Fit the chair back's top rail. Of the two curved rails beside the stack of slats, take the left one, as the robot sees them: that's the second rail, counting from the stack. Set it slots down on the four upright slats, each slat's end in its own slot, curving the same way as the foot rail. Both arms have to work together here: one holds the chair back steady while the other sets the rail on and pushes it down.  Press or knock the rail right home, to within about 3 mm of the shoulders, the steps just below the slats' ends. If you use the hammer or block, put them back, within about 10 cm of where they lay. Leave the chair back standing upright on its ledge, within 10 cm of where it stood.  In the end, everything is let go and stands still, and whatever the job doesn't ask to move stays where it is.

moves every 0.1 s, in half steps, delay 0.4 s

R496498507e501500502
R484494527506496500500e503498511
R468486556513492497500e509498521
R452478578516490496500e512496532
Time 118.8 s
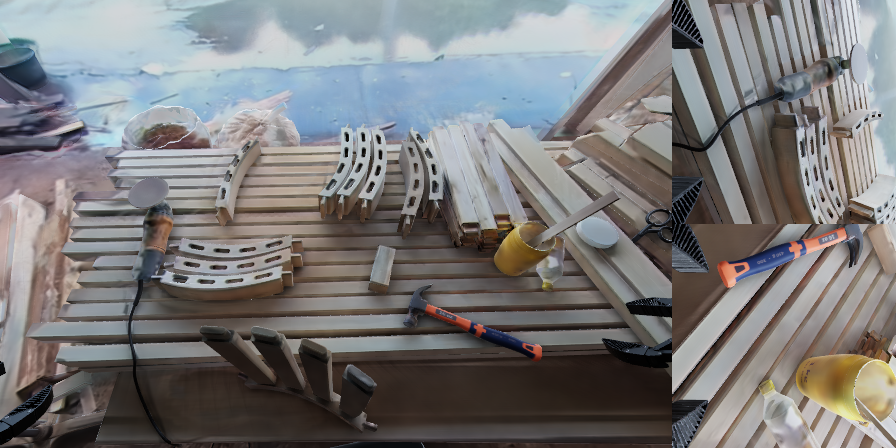C555 R636662304463583541576502565106e623632208 L363656279525559577595501469105e409627172

R433470596520488495500e517492544
R415464606522486494500e517490550
R403460606524484494500e520486555
R391456605524484496500e521482560
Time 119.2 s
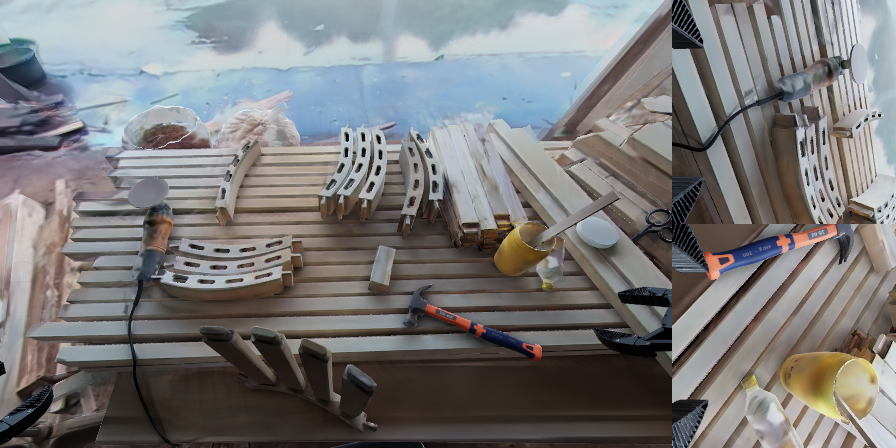C555 R631660314463581546574496567106e624631212 L363656279525559577595501469105e409627172

R385458597522486496500e523476562
R379462585521486493500e521472562
R382468570519486491500e519468559
R388474553517488490500e518464555
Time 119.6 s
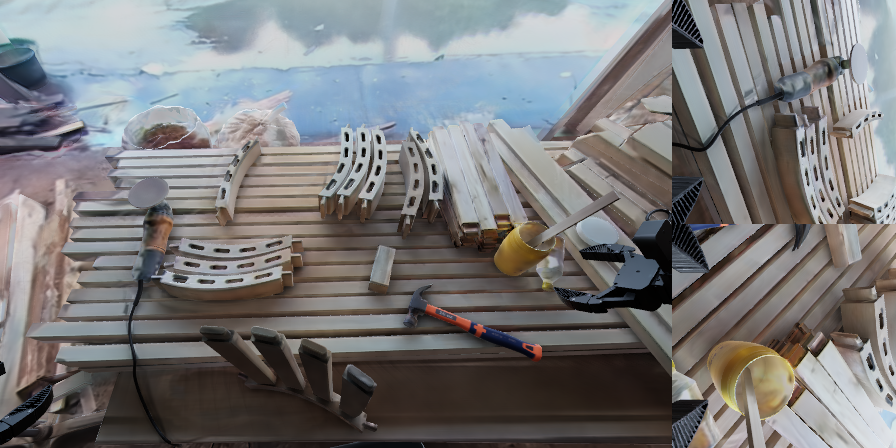C555 R613653335461573556568481571106e628628222 L363656279525559577595501469105e409627172

R398484539513490489500e519462553
R412494526511492489500e516460548
R425500515509496488500e516460542
R443506505506498485500e513460537
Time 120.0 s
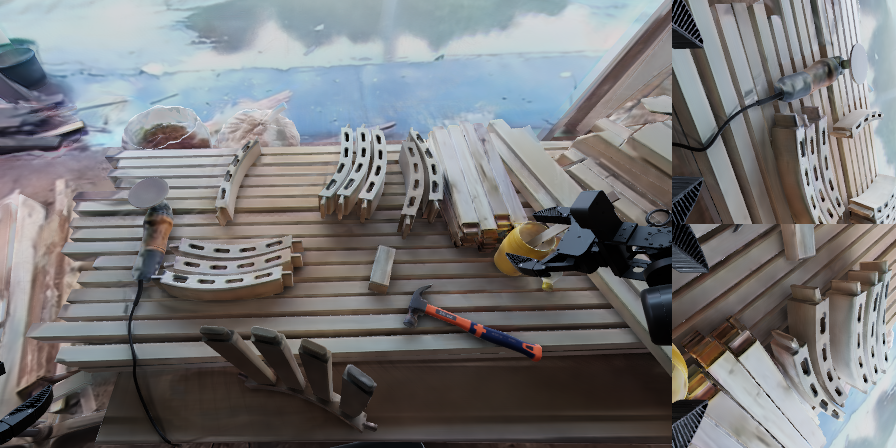C555 R591646351460567563561467572106e632622233 L363656279525559577595501469105e409627172

R457510499504496485500e512462532
R468512496504498486500e510466523
R481512493503500488500e508474517
R488508492502500492500e506480510
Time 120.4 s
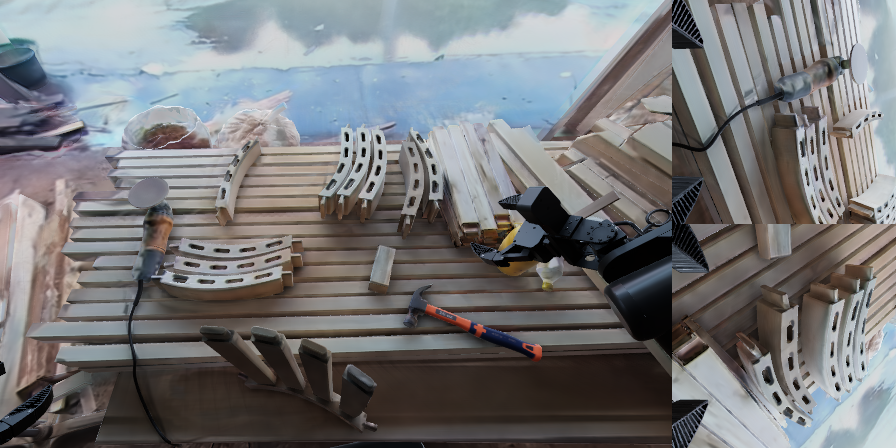C555 R576646355465565567556458571106e635615241 L363656279525559577595501469105e409627172

R493506496e505488505
Re501494502
hold
hold
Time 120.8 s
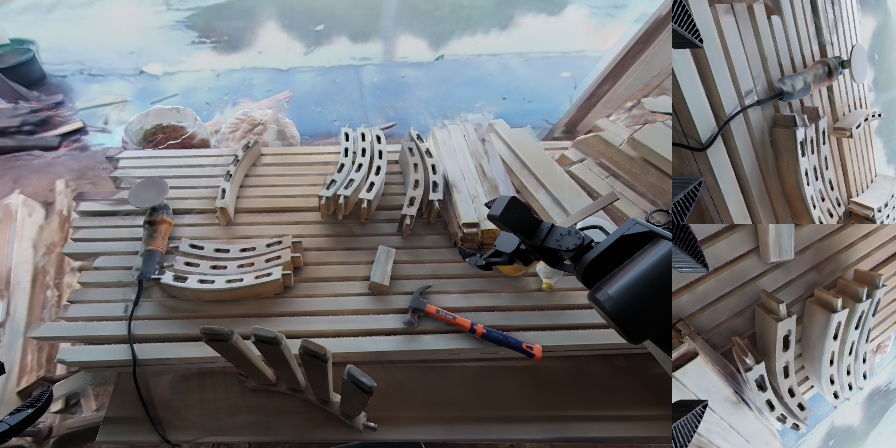C555 R572648354470566568553452570106e637610246 L363656279525559577595501469105e409627172

hold
hold
R499500502e500498500
R495498509503502503500e498504501
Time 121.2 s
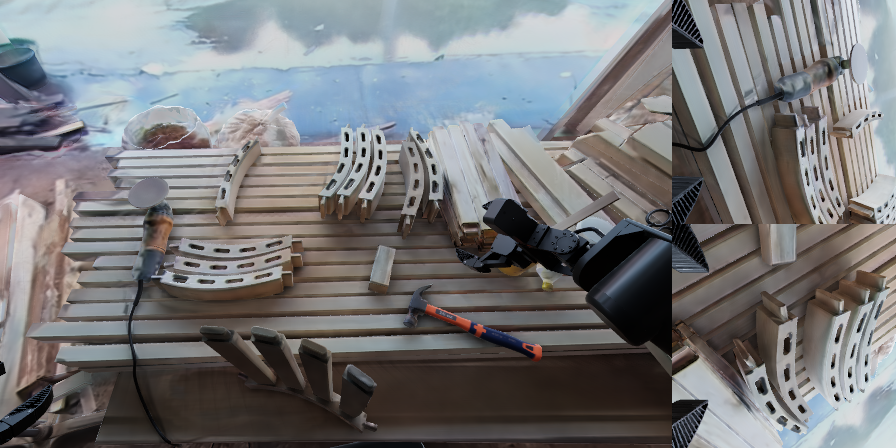C555 R572648354470566568552452570106e637609246 L363656279525559577595501469105e409627172

R493498519506506508500e493512502
R489500526507508512500e488520505
R485500533508512515500e485526508
R481498540511514520500e480530511
R477496548512516524500e478534513
R480498551512522526500e472536517
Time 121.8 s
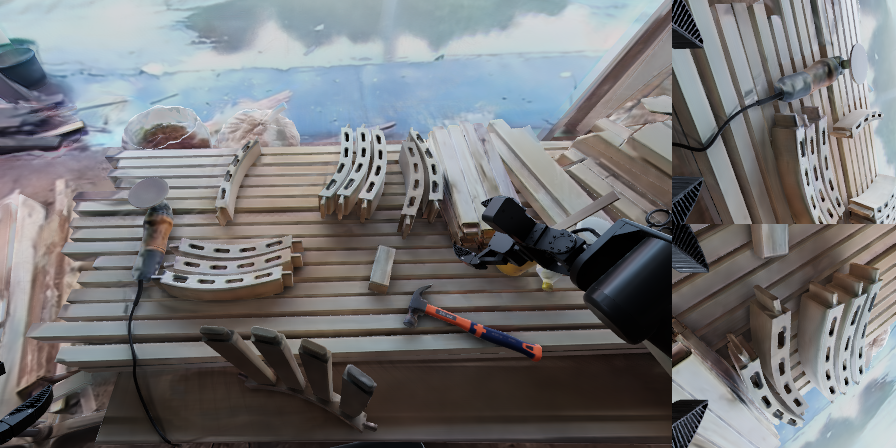C555 R570647357469562572557451566106e636611247 L363656279525559577595501469105e409627172

R478496552512524526500e467538522
R475496553509526527500e462540525
R475498553509528529500e457540528
R476500551509530529500e455538527
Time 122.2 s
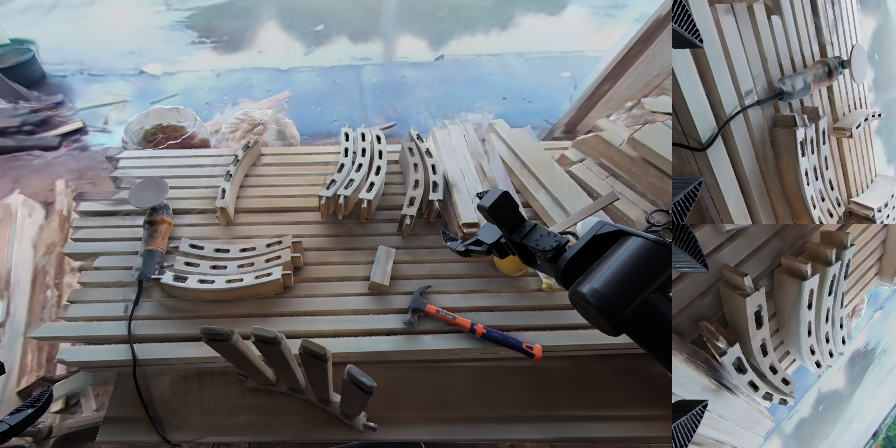C555 R567646367470550581572456554106e632617249 L363656279525559577595501469105e409627172

R477508546504532530500e452536531
R476512541502534530500e449532534
R478516535499536527500e445528535
R474522528496534524500e443524536
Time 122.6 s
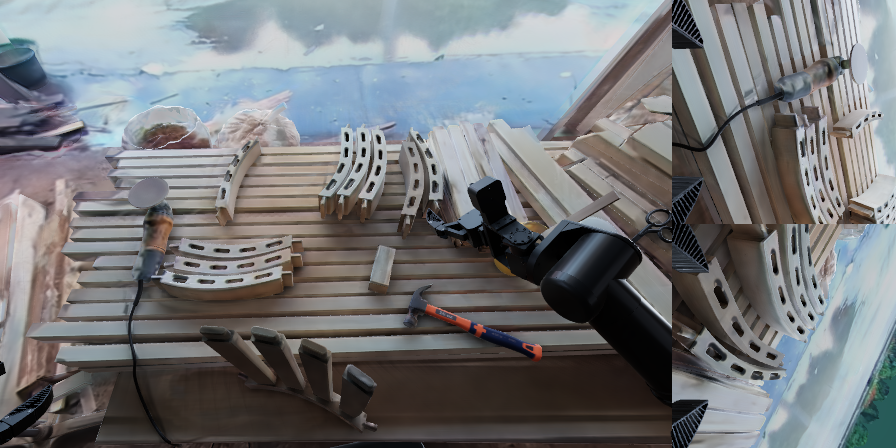C555 R563645378480539590589468534106e624624254 L363656279525559577595501469105e409627172

R471524521492534521500e443520536
R472526513490532520500e443516536
R468528504489530518500e446512533
R470530496488530513500e448508532
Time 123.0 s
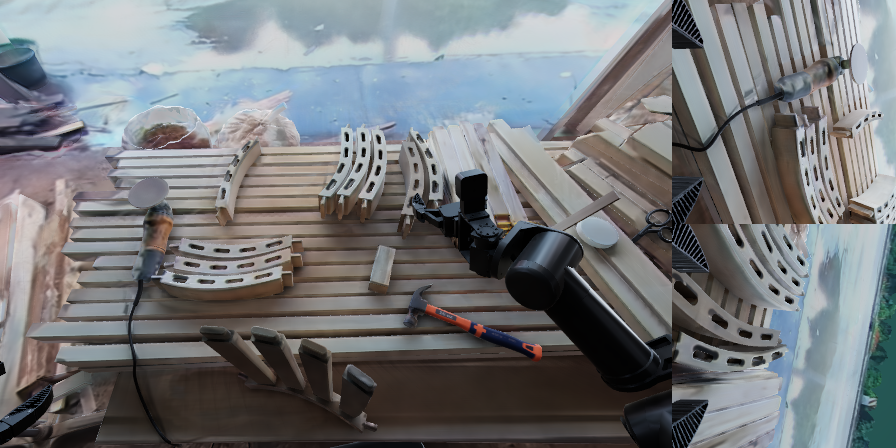C555 R559648385497536593599487509106e614630260 L363656279525559577595501469105e409627172

R467530491487526511500e448504532
R468526487485522508500e453502529
R473522486486520505500e456500525
R475518487489516503500e463498521
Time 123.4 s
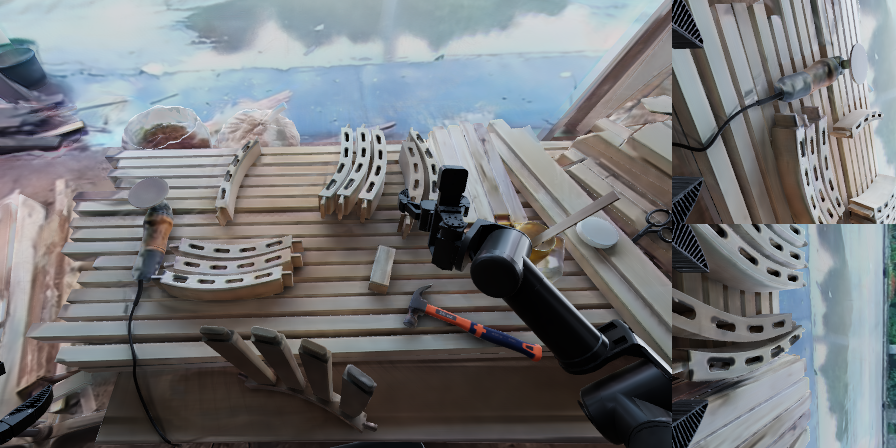C555 R555654386514544589599498485106e603633267 L363656279525559577595501469105e409627172

R477516485489514503500e471498517
R485510488491510502500e478498513
R489504495e486500507
R494502498e495500503
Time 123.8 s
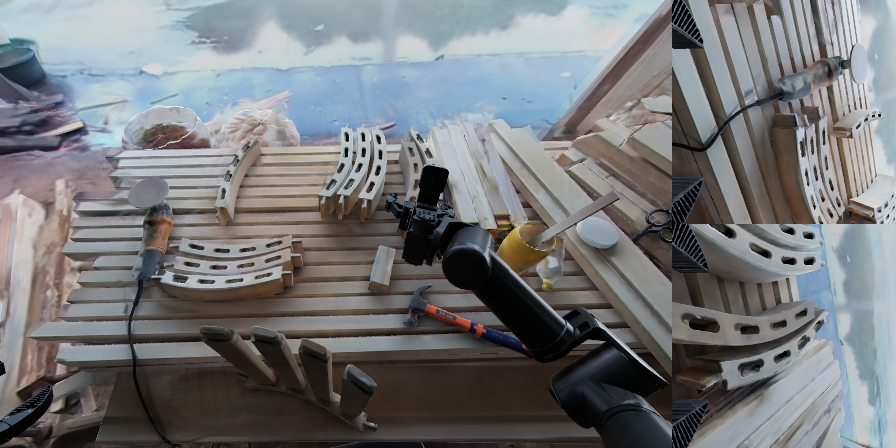C555 R550659383525553581596500471106e595633271 L363656279525559577595501469105e409627172

hold
hold
hold
hold
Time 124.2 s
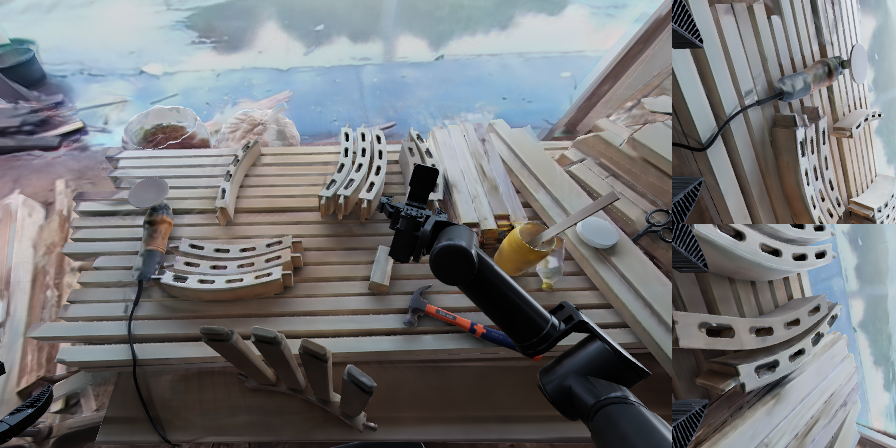C555 R548660381528556578594500467106e592633273 L363656279525559577595501469105e409627172

R501512504500500500460
R504522509500500500460
R503530511500500500460
R503530511500500500460
R502530509498500499475
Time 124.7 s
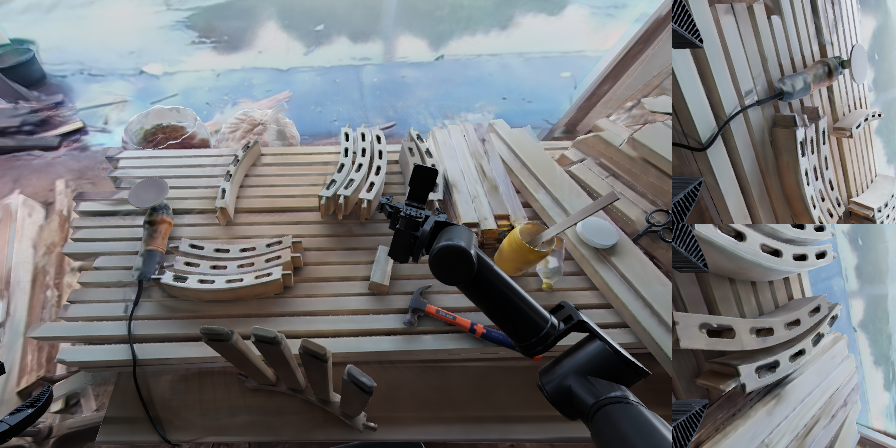C555 R548660381528556578594500466102e591633273 L363656279525559577595501469105e409627172

R502528507498500499485
R502524509500500500494
R503518511
R503516511e486508496
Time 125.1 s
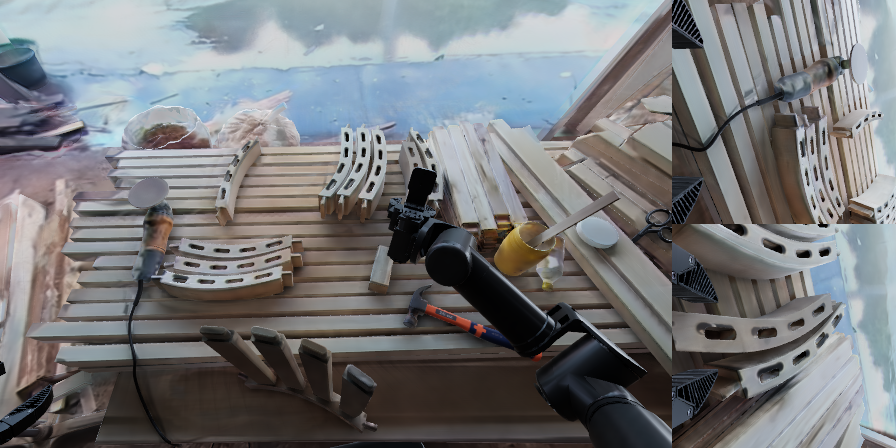C555 R549666384528556578594500466051e591633273 L363656279525559577595501469105e409627172

R503512511e486506498
R504514509
R506514508
R504508509
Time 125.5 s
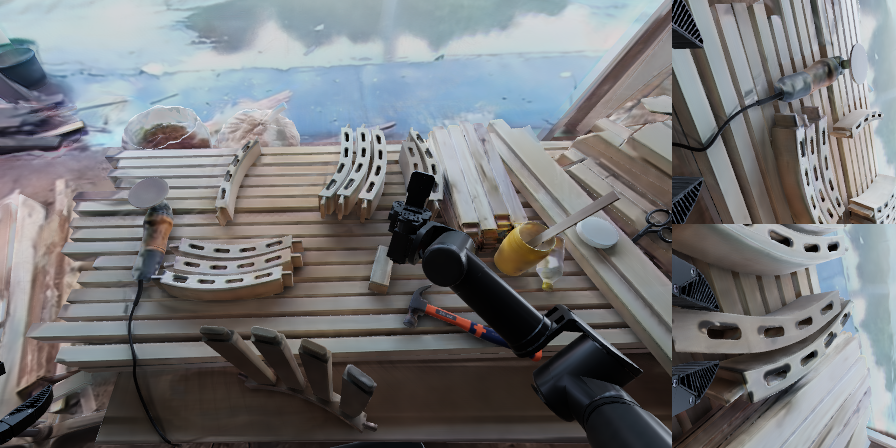C555 R549669386528556578594500467046e589634273 L363656279525559577595501469105e409627172

R502504509
R502504509
R502504507
R500504506
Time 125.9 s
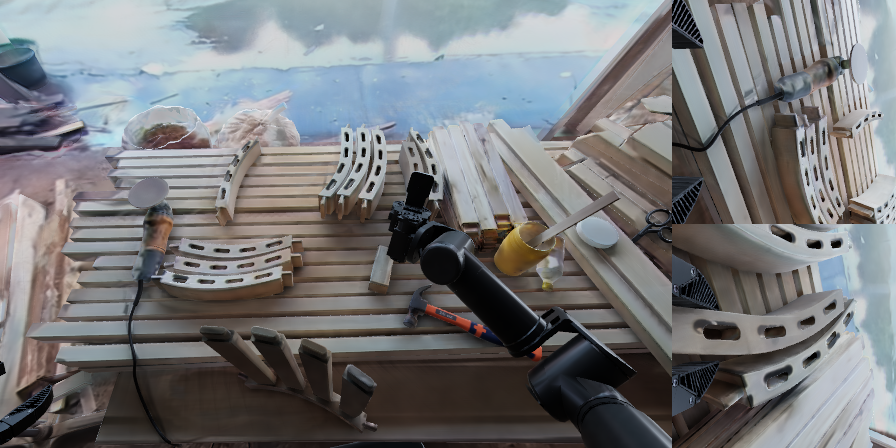C555 R550672388528556578594500466046e588634273 L363656279525559577595501469105e409627172

R500504506
R500504506
R500504506
R500504506
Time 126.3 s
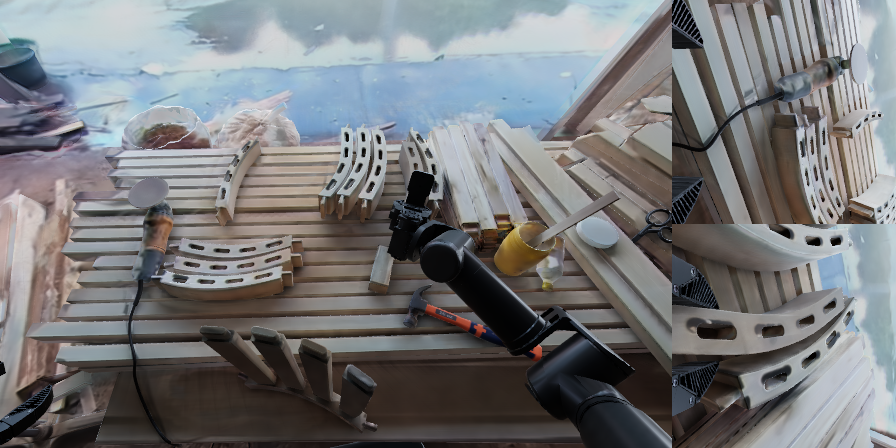C555 R551672389528556578594500466046e587634274 L363656279525559577595501469105e409627172

R500504506
R500504506
R500504506
R500504506
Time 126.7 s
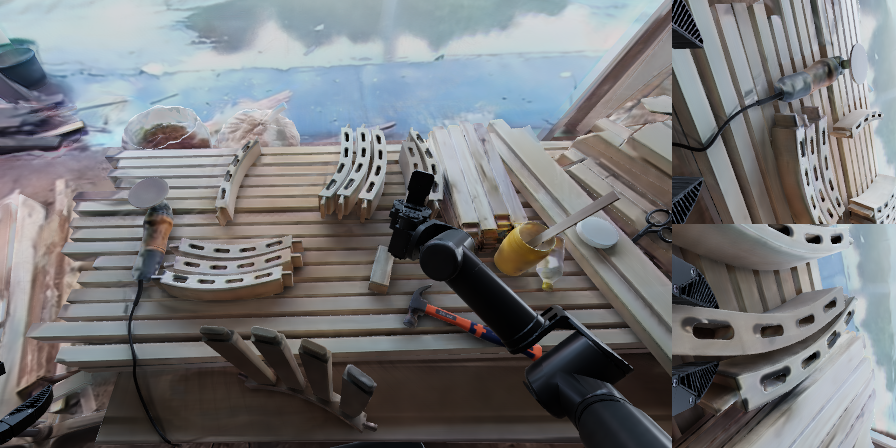C555 R551673390528556578594500466046e587633274 L363656279525559577595501469105e409627172

R500504506
R500502506
R499500504500500500460
R499500502500500500460
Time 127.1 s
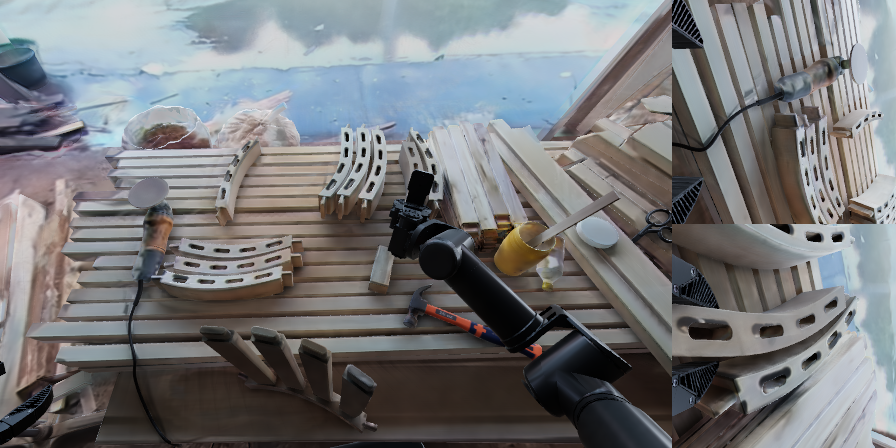C555 R552674392528556578594500466046e586633275 L363656279525559577595501469105e409627172

R498500499500500500463
R500500500500500500467
R500500500500498500467
R500500500500498500467
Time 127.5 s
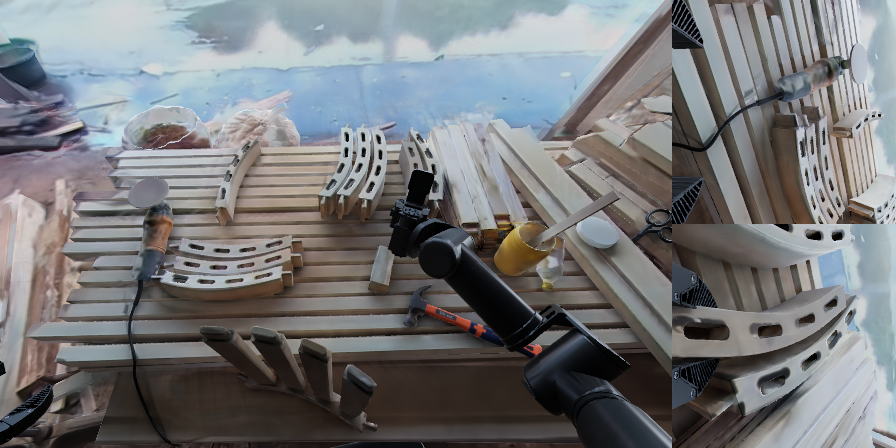C555 R552675392528556578594500466034e586633275 L363656279525559577595501469105e409627172

hold
hold
hold
hold
hold
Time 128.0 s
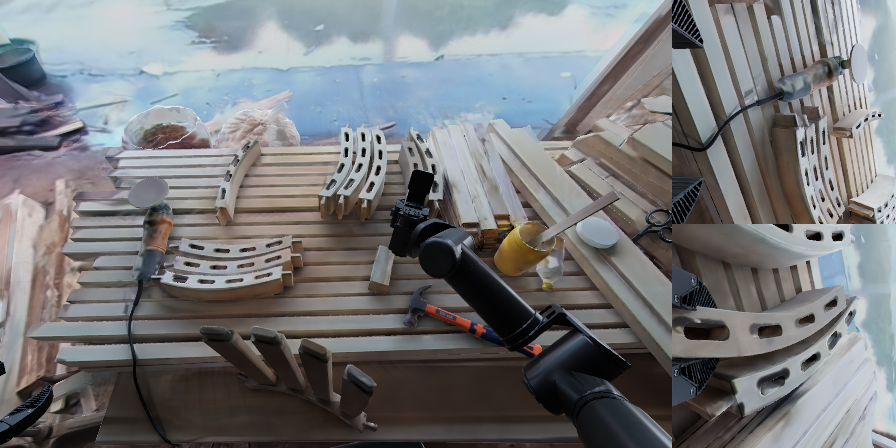C555 R552675392528556578594500466034e587633275 L363656279525559577595501469105e409627172

hold
R496470499e505494505
R492402492498496501490e519478515
R491338487502492501490e529466522
R496332499510492501490e527466522
R502400507510498501490e513480514
R503468505
R503490503
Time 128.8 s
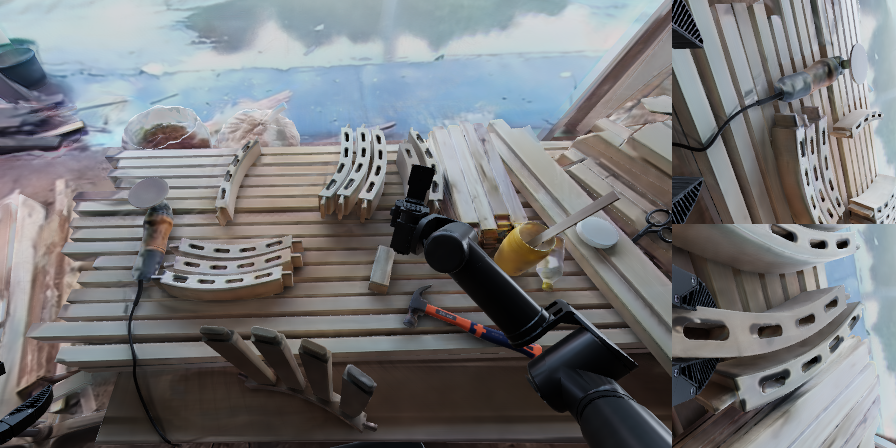C555 R550663388525560576596498471034e589631276 L363656279525559577595501469105e409627172

R503490503
R503490503
R503490505
R501492504
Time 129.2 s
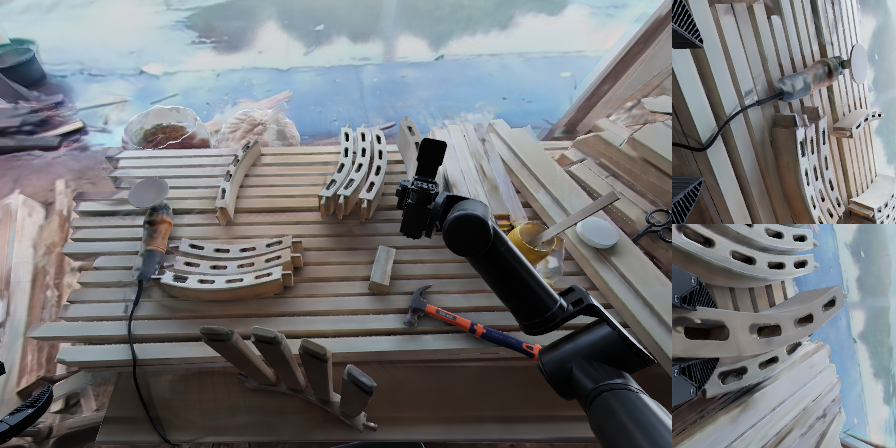C555 R549651389523557579596499472034e591628279 L363656279525559577595501469105e409627172

R501494502
hold
hold
hold
hold
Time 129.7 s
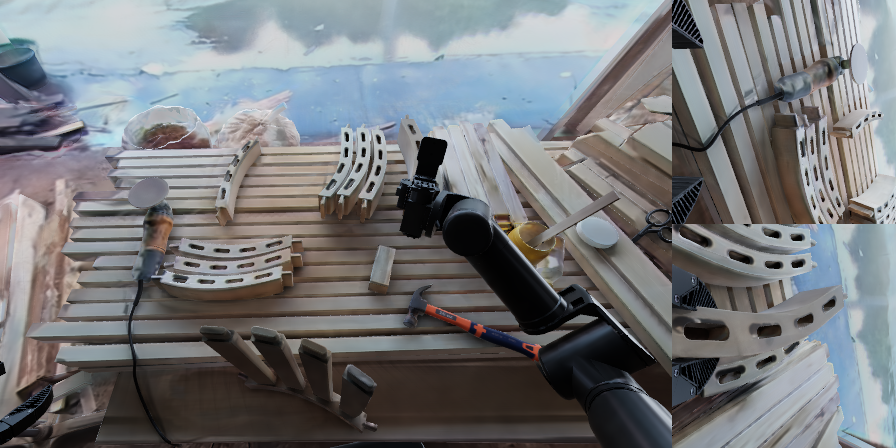C555 R550650389524557579596499472034e591628279 L363656279525559577595501469105e409627172

R494498500501498502490e501500498
R471494498503496511490e499502498
R442490493505494520490e497506497
R413486485507492529490e493508496
R386480477508488539490e489512493
R372472469508486546490e488514492
R365464462509486552490e486514490
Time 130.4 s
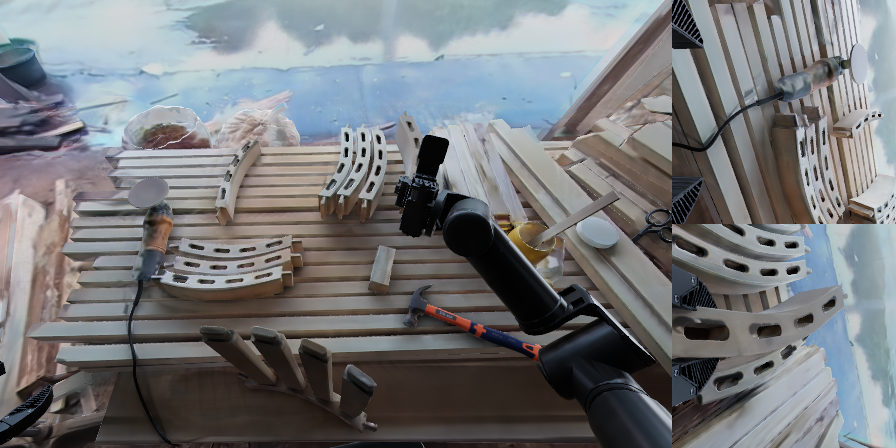C555 R545648389519556581596508472034e591628278 L363656279525559577595501469105e409627172

R364458453508488556490e484516490
R368454444505488559490e484516490
R376450437502488561490e484516490
R390450433498490560490e483516487
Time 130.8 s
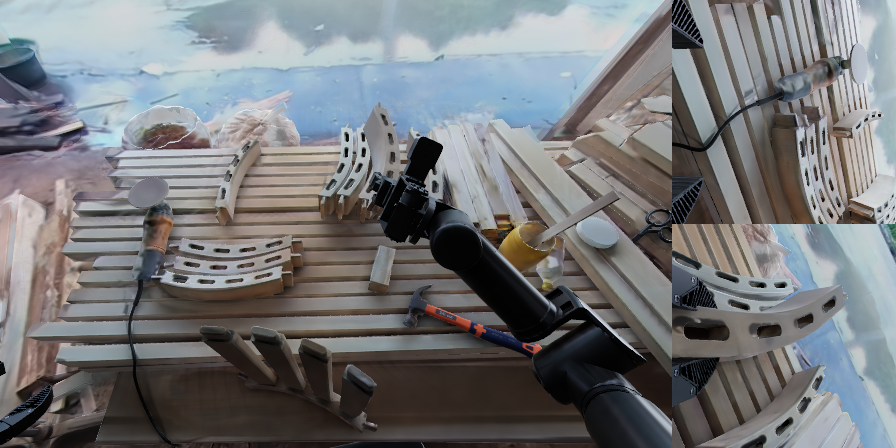C555 R522641385495552585590540481034e589630277 L363656279525559577595501469105e409627172

R404452433497492557490e483516487
R418456434494494554490e483516487
R436464439493498550490e485514488
R449470445492498544490e487512488
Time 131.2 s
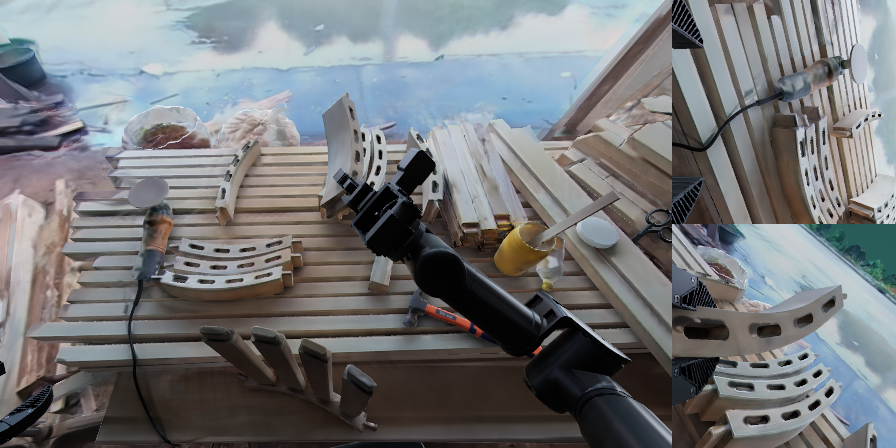C555 R498630374469543585565574486034e586633275 L363656279525559577595501469105e409627172

R460480450490498537490e491512489
R472486459492500531490e490510491
R479490470494500521490e493508494
R485496479497498512490e495504495
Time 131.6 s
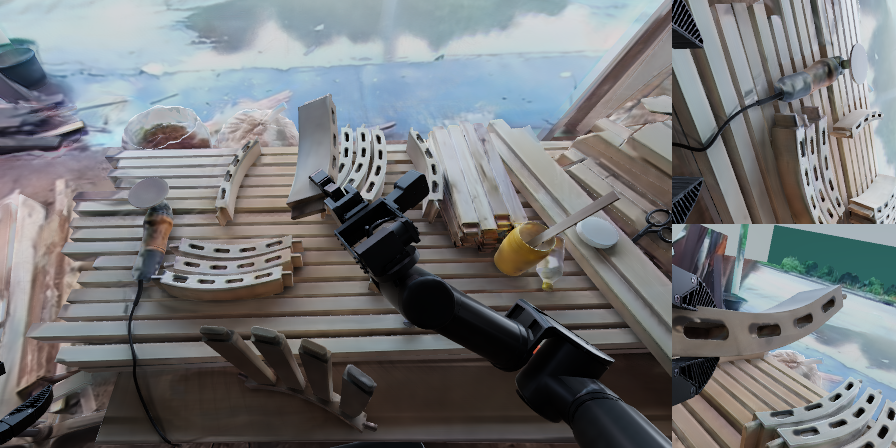C555 R486621363455533583535592482034e583635274 L363656279525559577595501469105e409627172

R489498489e497504497
R493498496
R493498496
R493498496
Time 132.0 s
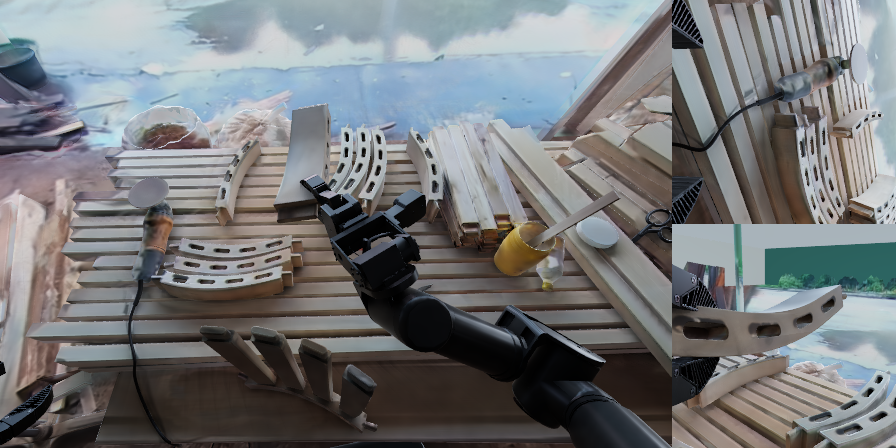C555 R482619357451530582520595477034e582636272 L363656279525559577595501469105e409627172

R495498497
R497500497
R496500499
hold
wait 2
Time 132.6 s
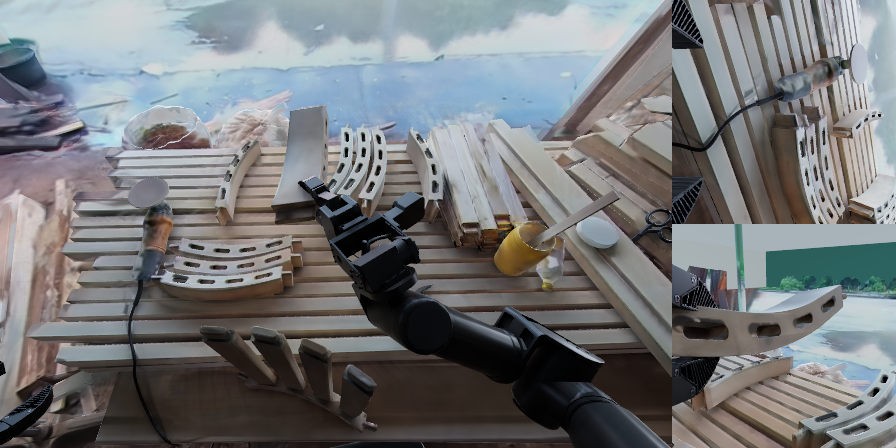C555 R482619357450530581519595477034e581637272 L363656279525559577595501469105e409627172

hold
L500502506e499502502
L499510520502500507500e501506511
L498518545505502514500e502514521
L504524569509504521500e504520532
L512526592512506526500e505526543
L527522615515508529500e506528553
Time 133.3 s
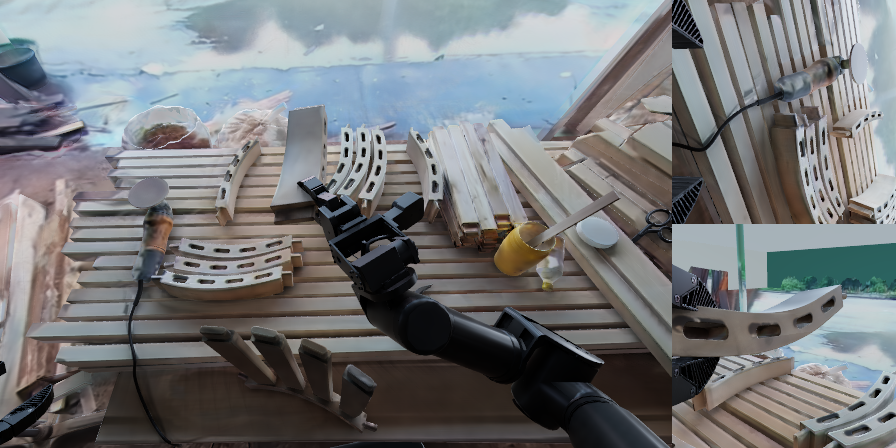C555 R482619357450530581519595477034e581637272 L363657280524559577595503469105e409628173

L542510636520512534500e506528562
L563496652525516538500e508528570
L589478663531520539500e508526577
L617458666537524541500e509520581
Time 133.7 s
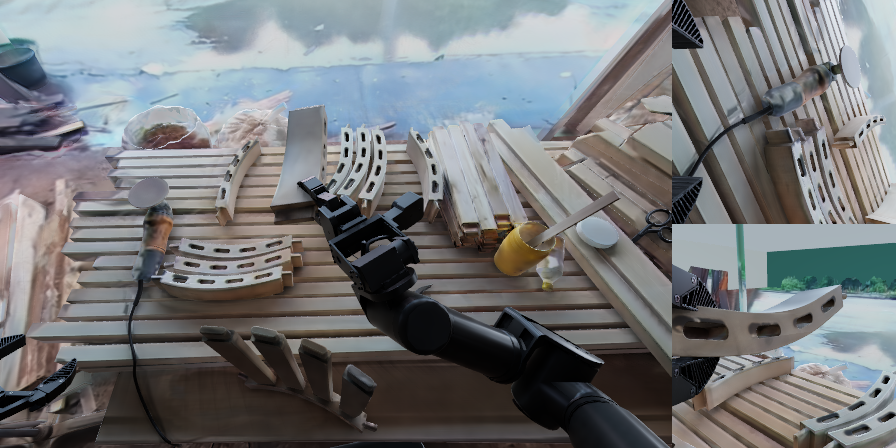C555 R482619357450530581519595477034e581637272 L364662297515556581592523467105e410632181

L644438663540530542500e510514586
L670424652543534541500e509510588
L690412634544536537500e509502588
L707410608544540535500e511498584
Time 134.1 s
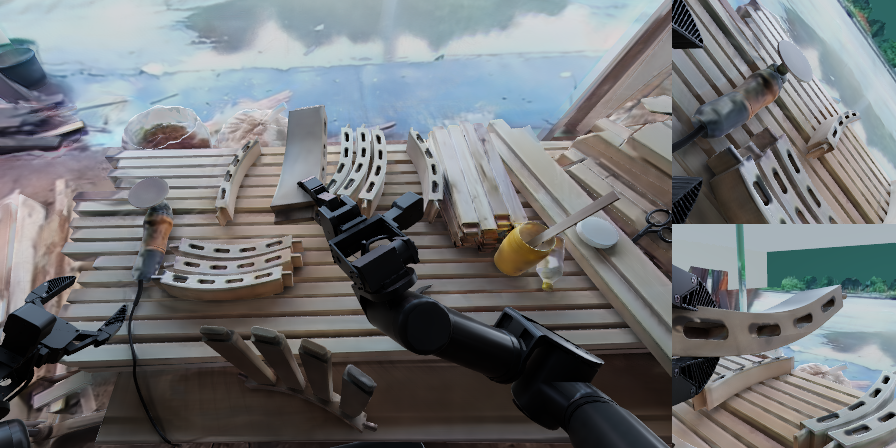C555 R482619357450530581519595477034e581637272 L379657329510541591575556466105e411637195

L712412580544542530500e510492579
L708420552540542527500e510488571
L694432527537538524500e510486563
L672446507532536519500e508486554
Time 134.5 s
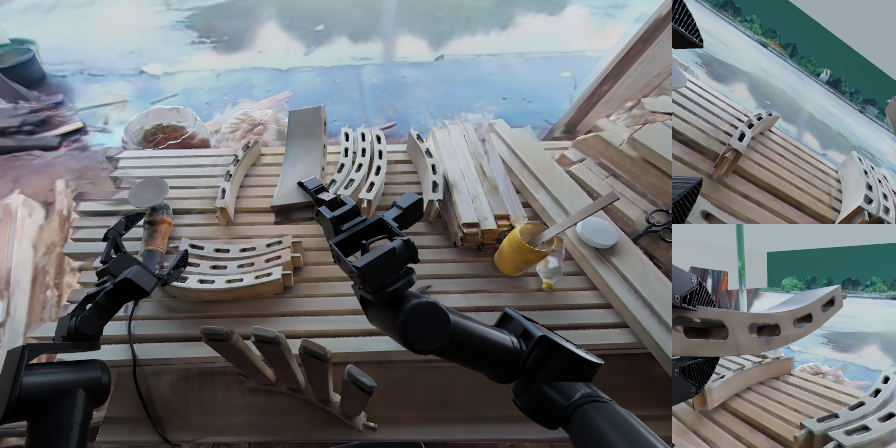C555 R481619357450530581519595477034e581637272 L415640356525516596548584474105e413638211

L642462495525532515500e507488543
L602476492518522511500e506490533
L560486493511514507500e503494519
L526496497503506503500e500496508
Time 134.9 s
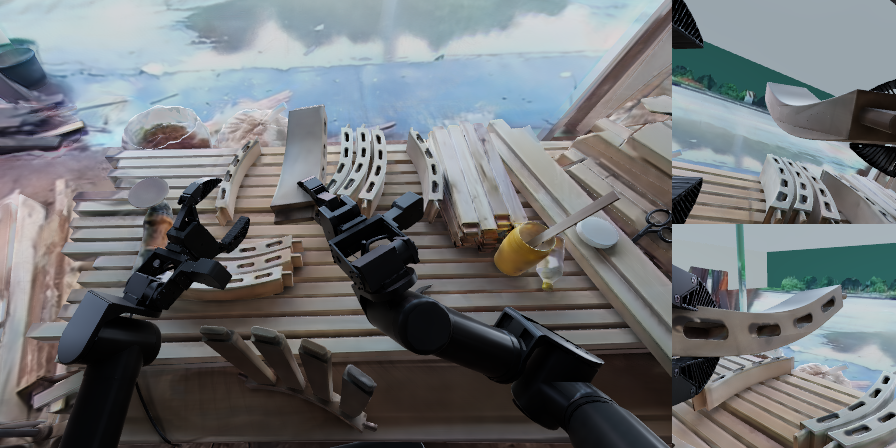C555 R481619357450530581519595477034e581637272 L453626363549497587527596488105e415636224

L504498501
hold
hold
hold
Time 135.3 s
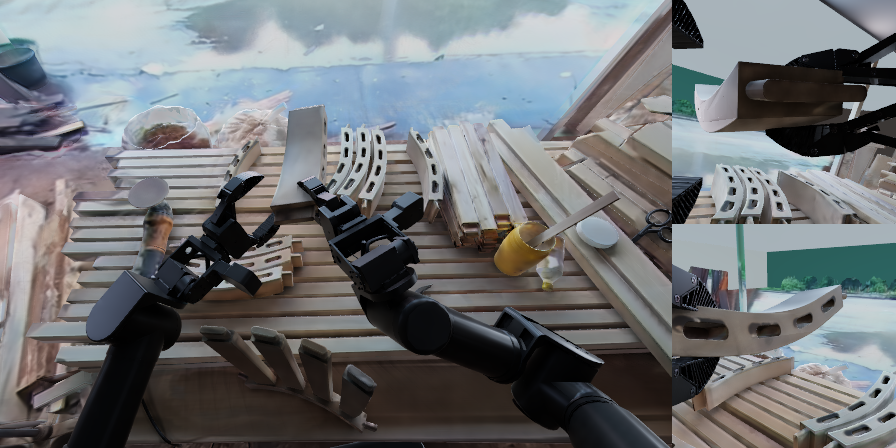C555 R481619357450530581519595477034e581637272 L467623361559493581520598494105e416635229

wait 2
L517498523501500498460
L528498543501500498460
L533498546500502500460
L517498528500500500462
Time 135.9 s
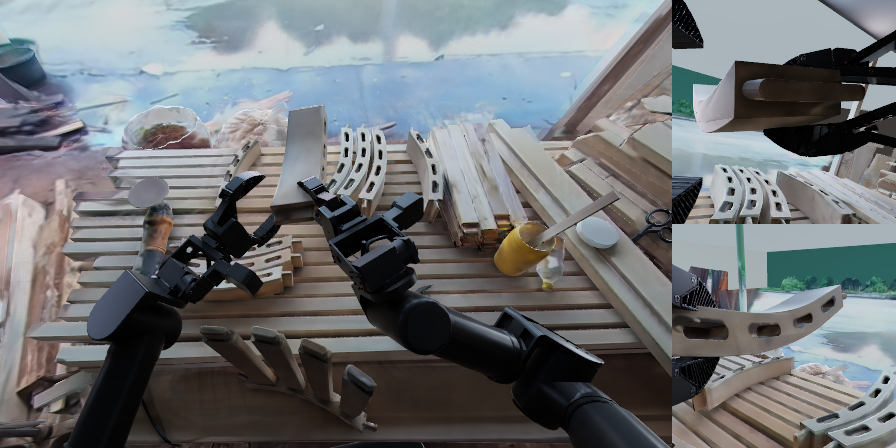C555 R481619357450530581519595477034e581637272 L467623361559493581520598494105e417634230

L513498520500500500479
L515502523500500500490
L517500523
L516500519
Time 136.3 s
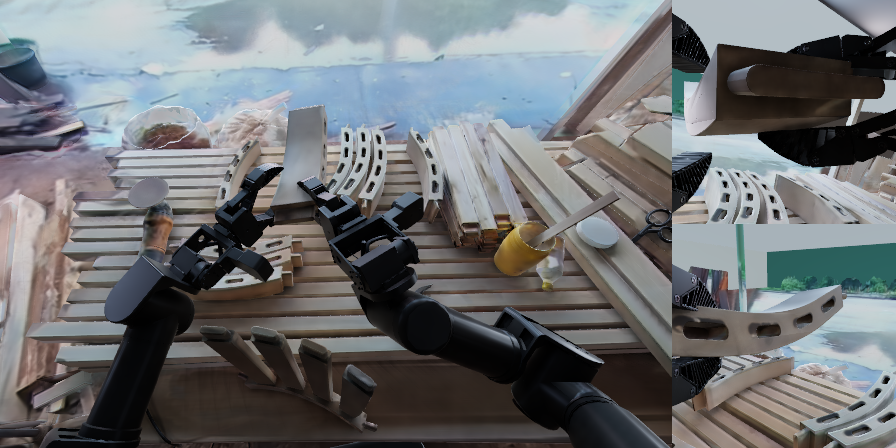C555 R481619357450530581519595477034e581637272 L472622369559492580521598494062e420633236

L513500514
L509500511
L509502511
L509502513
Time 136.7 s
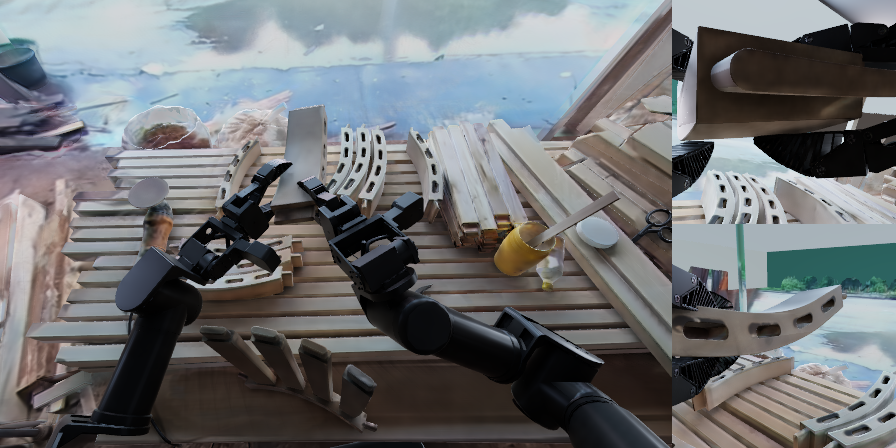C555 R481619357450530581519595477034e581637272 L474622373559492581521597494053e422633240

L509502511
L506500508
L505502503500502500460
L504502501500502500460
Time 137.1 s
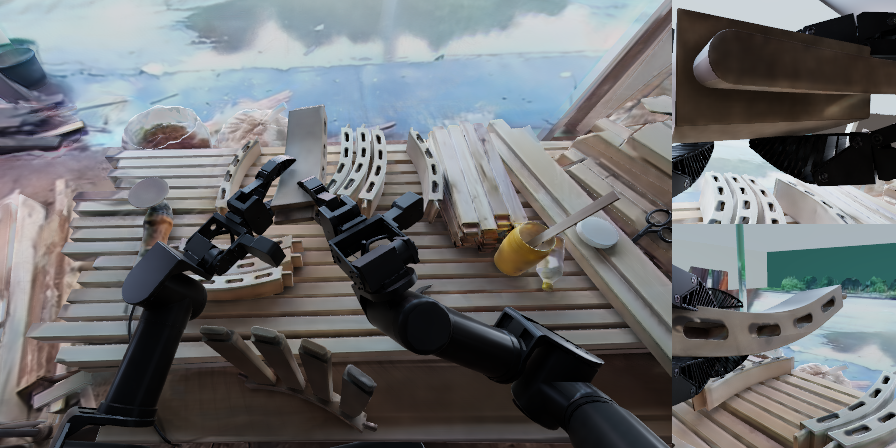C555 R481619357450530581519595477034e581637272 L476622375559492581521597494053e424632242

L502502501500500500460
L502500501500500500466
L502500501500500500466
L502500501500500500466
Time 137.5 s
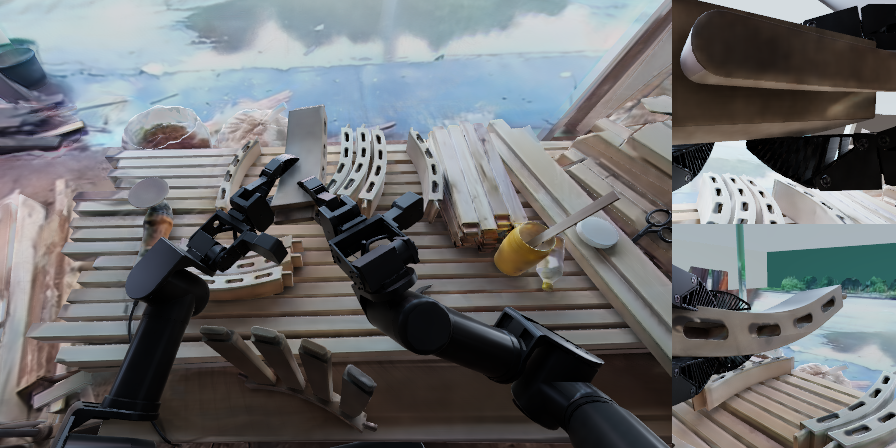C555 R481619357450529581519595477034e581637272 L477622376559492580521598494035e424631244

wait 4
R501500498500500500540
R501500498500500500540
R501502498500500500540
R500510500498500499540 L496492499
R502510501498500499537 L498490499
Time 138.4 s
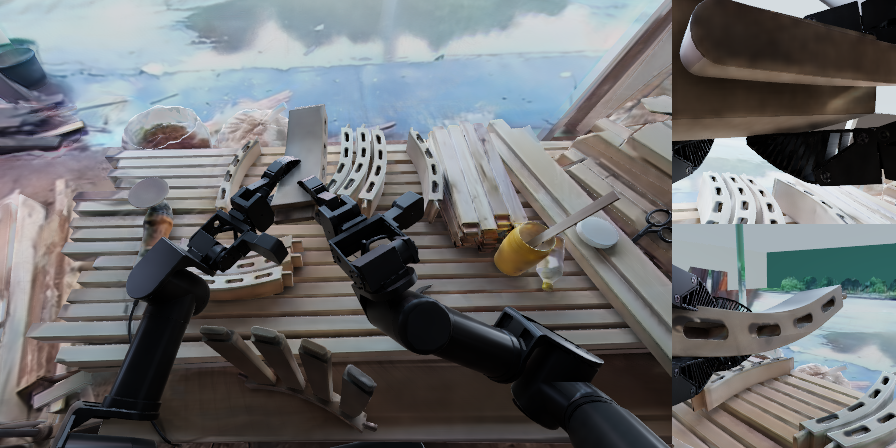C555 R482619357450529582519596478036e581637272 L477623376559492580521598494035e425631244

R502508501498500499527 L498490499
R502508501498500499514 L496492501
R502506501498502499505 L496494501
R502504501 L498496499
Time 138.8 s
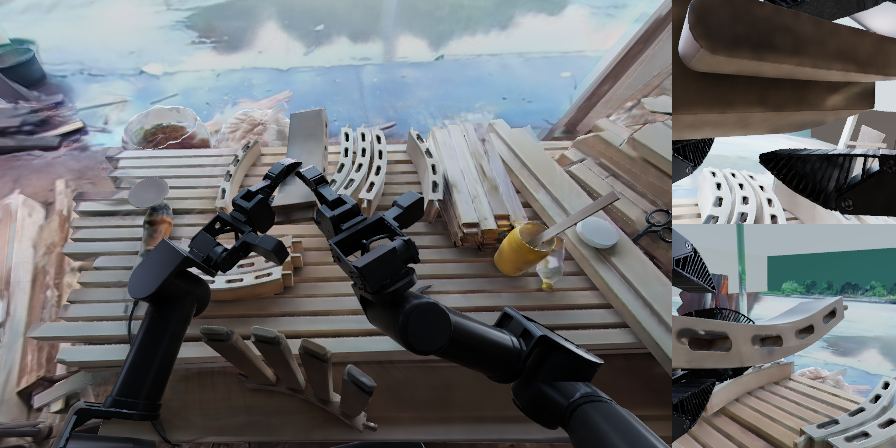C555 R481618356449528582519596479090e581637272 L477624376559493580521598493034e425631244

hold
hold
hold
hold
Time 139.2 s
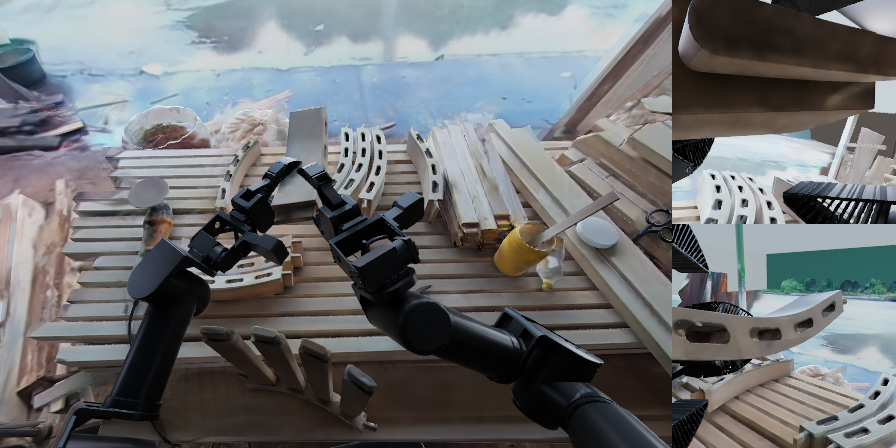C555 R482618357450529582519596478105e581637272 L477623376559493580521598494034e425631244

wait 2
R502500501e502502499
R511500505504502501500e505508491
R527500509509508505500e508516477
R542504511511512505500e512524464
R558508509513516506500e515530452
R572506509519518507500e520534441
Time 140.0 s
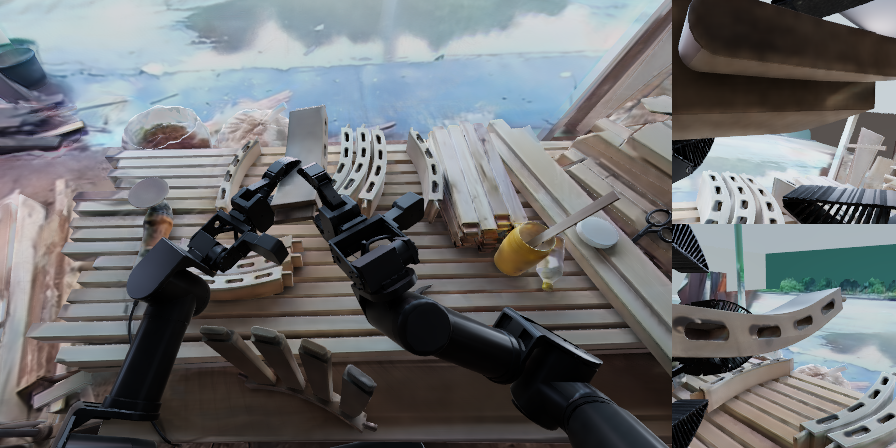C555 R482618357451528582518596478105e581638270 L477623376559492580521598494034e425631244

R586510505521522506500e524536428
R602516499523524500500e526536418
R611516487526526497500e529534406
R619514474529528493500e532528397
